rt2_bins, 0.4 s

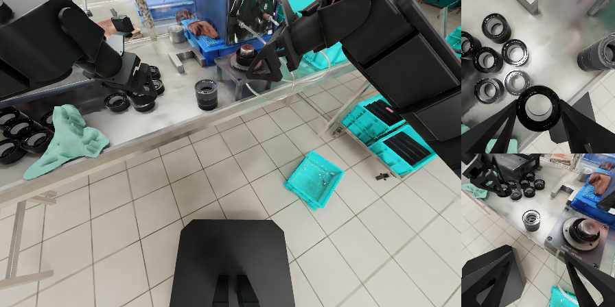R 567 -37 151, 32 67 -67, 91 -42 0, 85. L 548 258 92, 39 -10 -92, -25 -97 0, 66. Base. Camera 219 27 343, 49 -1 -87, 1 -100 2

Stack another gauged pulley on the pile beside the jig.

0 128 128 128 128 128 128 37 140 85 144 127 126 100 115 128 128 128
